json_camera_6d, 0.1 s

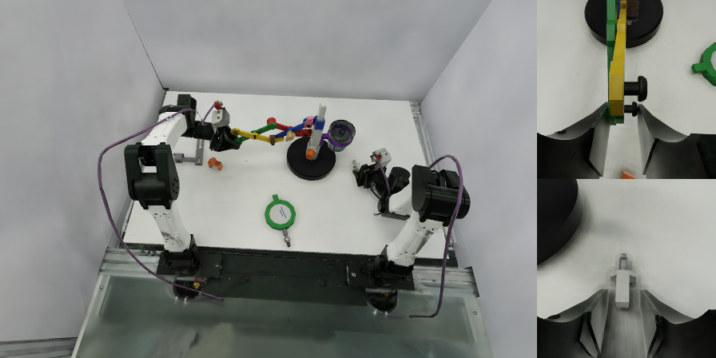R 352 -35 1052, -34 -64 69, 93 -32 16, 34. L -110 -126 937, 94 9 34, 8 89 -46, 27. Camera 930, 0 -47 -88
{"right": {"position": [0.352, -0.035, 1.052], "rotation": [-0.117, -0.702, -0.703, 0.934, -0.318, 0.163], "gripper": 0.034}, "left": {"position": [-0.110, -0.126, 0.937], "rotation": [0.339, -0.455, -0.823, 0.077, 0.886, -0.458], "gripper": 0.027}}

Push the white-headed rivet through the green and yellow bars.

{"right": {"position": [0.350, -0.038, 1.053], "rotation": [-0.106, -0.702, -0.704, 0.938, -0.305, 0.163], "gripper": 0.034}, "left": {"position": [-0.110, -0.126, 0.937], "rotation": [0.339, -0.456, -0.823, 0.077, 0.885, -0.459], "gripper": 0.000}}
